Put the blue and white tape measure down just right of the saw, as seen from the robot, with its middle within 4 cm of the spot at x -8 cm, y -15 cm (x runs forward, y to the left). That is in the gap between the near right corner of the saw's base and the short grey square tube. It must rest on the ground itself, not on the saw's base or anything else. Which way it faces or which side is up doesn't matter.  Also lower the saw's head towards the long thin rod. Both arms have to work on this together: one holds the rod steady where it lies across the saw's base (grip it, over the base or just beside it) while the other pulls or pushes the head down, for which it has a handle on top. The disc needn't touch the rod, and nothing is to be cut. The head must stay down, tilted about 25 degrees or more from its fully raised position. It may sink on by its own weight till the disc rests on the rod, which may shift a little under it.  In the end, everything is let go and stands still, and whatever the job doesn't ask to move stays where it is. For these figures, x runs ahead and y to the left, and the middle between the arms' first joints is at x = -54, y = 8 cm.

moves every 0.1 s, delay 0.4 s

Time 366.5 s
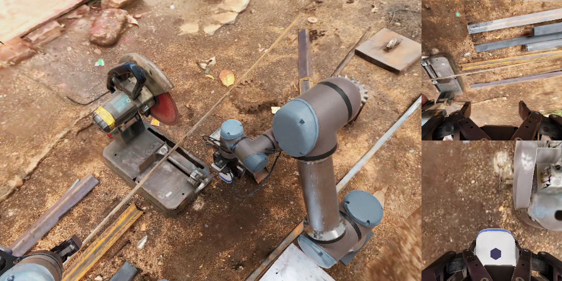C556 R521813421500600500423500563066 L417684300466586539426500433088

R500505500
R500505500
R500505500
R500505500
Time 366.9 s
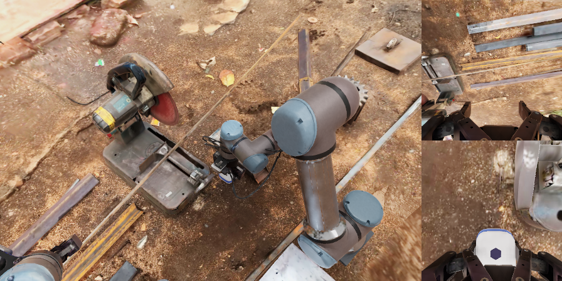C556 R521814421500600500423500563066 L417684300466586539426500433088

R500505500
R500504500
R500503500
hold
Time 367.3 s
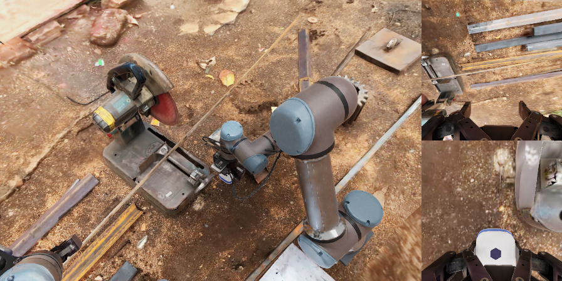C556 R521815421500600500423500563066 L417684300466586539426500433088

hold
hold
hold
hold
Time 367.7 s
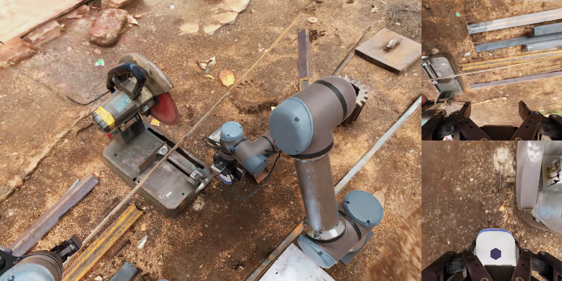C556 R521816421500600500423500563066 L417684300466586539426500433088

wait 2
R500499501500500500522
R500499500500500500522
R500499500500500500522
R501499500500500500522
R500485500500500500522
R500471500501500500506
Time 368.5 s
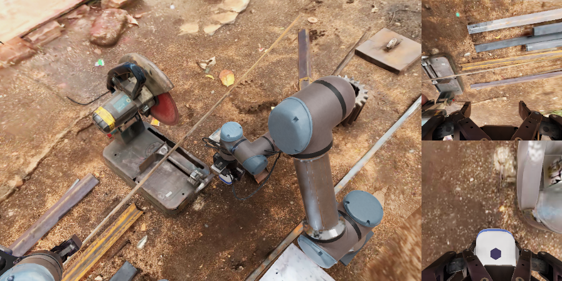C556 R521817421500600499423501563066 L417684300466586539426500433088

R498456503498500503500
R496446506495500505500
R493445511489500509500
R490447515485500513500
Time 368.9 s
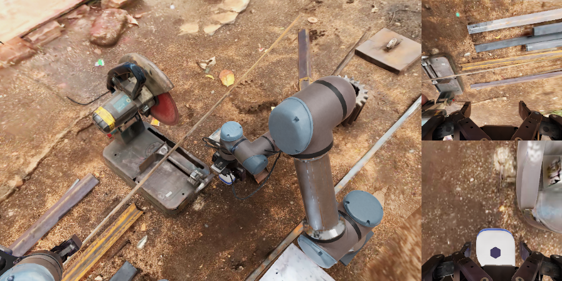C556 R521816421500600499423501563088 L417684300466586539426500433088

R488450518481500516500
R487452520479500518500
R486453521478499518500
R485453522477499519500
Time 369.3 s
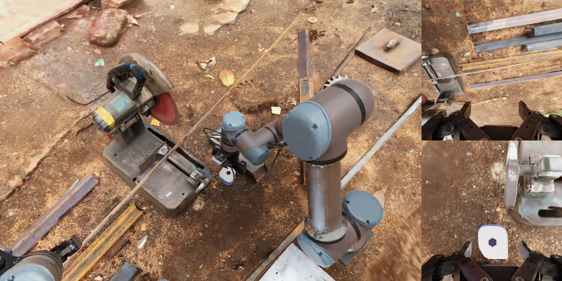C556 R520804422497600495423500563088 L417684300466586539426500433088

R485454522477499519500
R485454522477500519500
R486457521478500518500
R487460520480500517500
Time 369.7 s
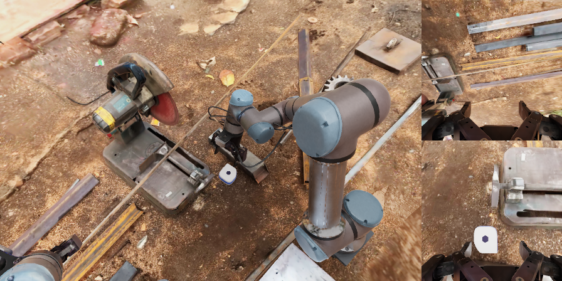C556 R517793426483596478422500563088 L417684300466586539426500433088

R491471515485500513500
R494481510490500508500
R497490506494500505500
R498496503497500502500
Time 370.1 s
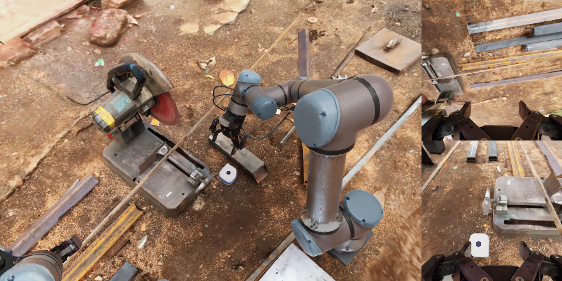C556 R513782431469587461422500562088 L417684300466586539426500433088

hold
hold
hold
hold
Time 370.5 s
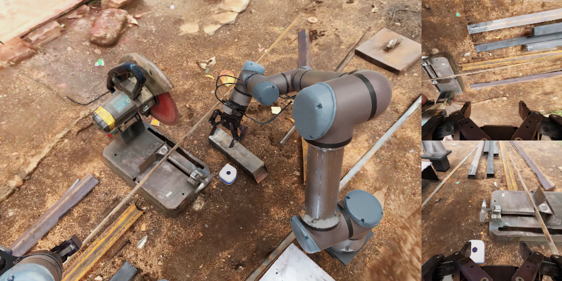C556 R512776434462579452422500562088 L417684300466586539426500433088

hold
hold
hold
hold
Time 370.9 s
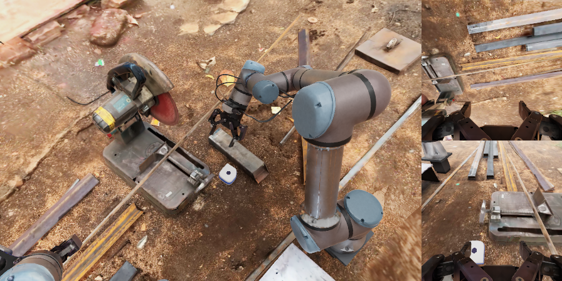C556 R511776435462579452422500562088 L417684300466586539426500433088

R494501505
R478503521
R455507540
R431513557
R415519564
R411522561
R424521548
R446516532
R467510518
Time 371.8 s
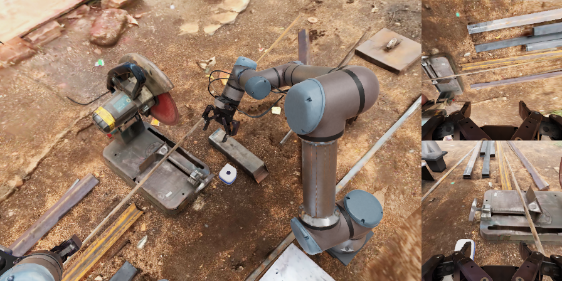C556 R502777443462579452422500562088 L417684300466586539426500433088

R482506509
R491503504
R496501502
R498500501
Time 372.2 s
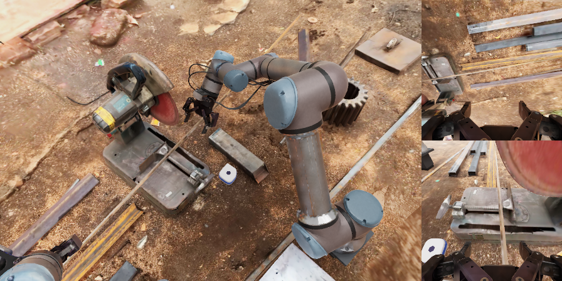C556 R484782455462579452422500562088 L417684300466586539426500433088

hold
hold
hold
hold
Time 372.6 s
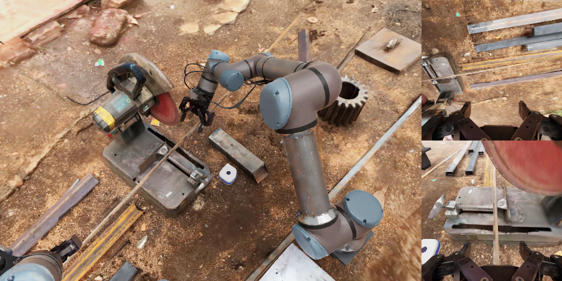C556 R481783457462579452422500562088 L417684300466586539426500433088

hold
R498504497500500500460 L500500500500500500460
R496507496500500500460 L500500500500500500460
R495510494500501500460 L500500500500500500460
R495510494
